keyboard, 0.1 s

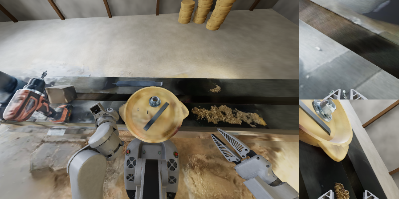R 307 454 48, -36 35 87, 42 -77 48, 33. L -278 535 198, -43 71 56, 80 0 60, 7. Base. Camera 563, -2 89 46, 100 2 0

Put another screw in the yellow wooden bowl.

L> r4 w1 x2
